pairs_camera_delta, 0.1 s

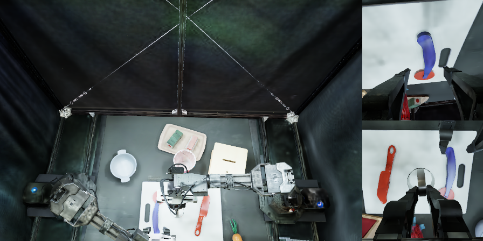R -18 344 1038, -3 61 79, -100 -2 -3, 12. L -99 443 1060, -5 3 100, -100 -5 -5, 46. Camera 1225, 2 -44 -90

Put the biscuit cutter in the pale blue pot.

R: position x=+0 y=+0 z=+0 rotation rx=+0.1 ry=+0.0 rz=+0.1 grip=-12 | L: position x=+42 y=-42 z=-63 rotation rx=-5.9 ry=+0.2 rz=-1.8 grip=+2
